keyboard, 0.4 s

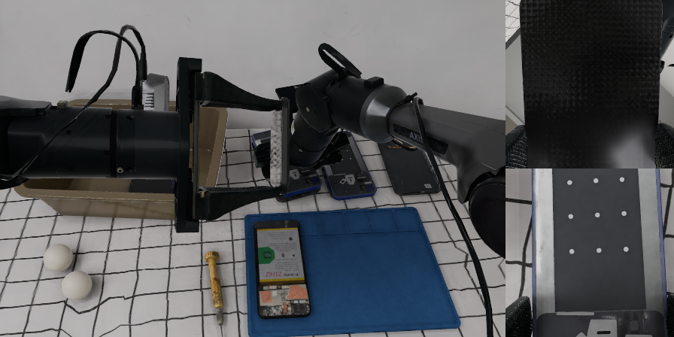R 52 505 484, -14 92 37, 96 2 29, 74. L 6 263 275, 96 21 16, 4 -70 71, 69. Camera 554, -2 72 69, 100 2 0

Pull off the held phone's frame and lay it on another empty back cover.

R> a1 f19 w1 x41 L> x41
